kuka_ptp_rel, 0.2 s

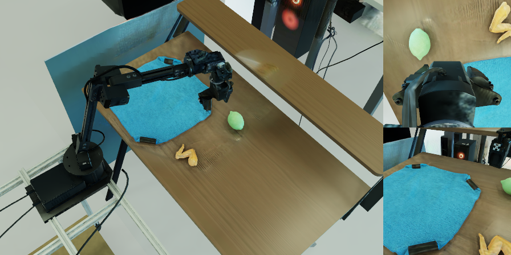R joints -16 18 -16 0 86 84, 363 -107 115, 0 -1 -100, -98 19 0, 55. Camera -90 -608 980, 33 45 -83, 80 -60 0

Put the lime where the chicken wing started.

PTP_REL {A1 0.11, A2 -0.02, A3 0.14, A4 0.00, A5 -0.17, A6 0.09}
GRIP(55.8)
